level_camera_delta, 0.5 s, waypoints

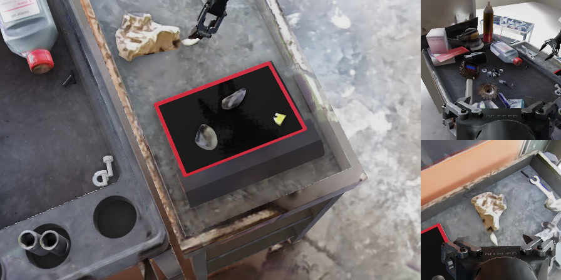R -31 933 560, -44 89 11, 17 -4 99, 101. L -462 691 130, 19 59 78, 98 -5 -20, 102. Camera 865, 0 95 32, 100 0 0

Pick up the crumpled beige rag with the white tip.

R483532501503493498487
